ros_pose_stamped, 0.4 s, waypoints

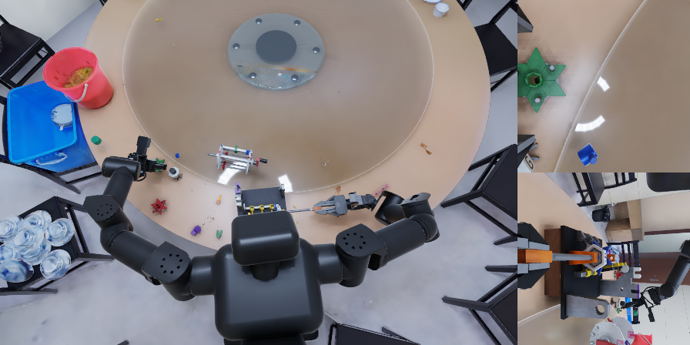R 219 -253 112, -1 97 -25, 100 1 0, 14. L 525 483 48, 38 -13 -92, -30 -95 1, 102. Camera 10 4 1258, 33 -1 -94, -9 -100 -2
right_pose: {position: {x: 0.2194, y: -0.2527, z: 0.1119}, orientation: {x: -0.558, y: -0.562, z: -0.429, w: 0.434}}
right_gripper: {position: 0.0141}
left_pose: {position: {x: 0.5253, y: 0.4828, z: 0.0478}, orientation: {x: 0.968, y: -0.149, z: 0.199, w: 0.036}}
left_gripper: {position: 0.1022}

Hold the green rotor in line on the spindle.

right_pose: {position: {x: 0.2193, y: -0.2530, z: 0.1116}, orientation: {x: -0.554, y: -0.561, z: -0.432, w: 0.438}}
right_gripper: {position: 0.0000}
left_pose: {position: {x: 0.5207, y: 0.4894, z: 0.0432}, orientation: {x: 0.969, y: -0.149, z: 0.193, w: 0.029}}
left_gripper: {position: 0.1027}
